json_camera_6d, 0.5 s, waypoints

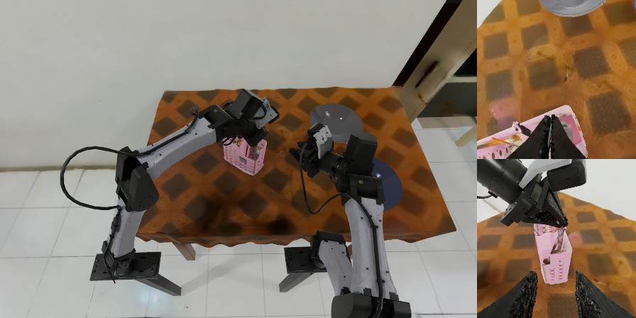R 171 -31 727, -64 -38 67, 74 -56 39, 33. L 75 -94 837, 50 -1 87, 57 76 -32, 4. Camera 870, 0 -55 -83
{"right": {"position": [0.171, -0.031, 0.727], "rotation": [-0.226, -0.739, -0.635, 0.735, -0.557, 0.386], "gripper": 0.033}, "left": {"position": [0.075, -0.094, 0.837], "rotation": [0.658, -0.649, -0.381, 0.567, 0.761, -0.316], "gripper": 0.004}}

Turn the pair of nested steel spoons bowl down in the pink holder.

{"right": {"position": [0.171, -0.038, 0.723], "rotation": [-0.221, -0.723, -0.654, 0.735, -0.564, 0.376], "gripper": 0.034}, "left": {"position": [0.079, -0.073, 0.871], "rotation": [0.722, -0.648, -0.242, 0.569, 0.755, -0.325], "gripper": 0.000}}
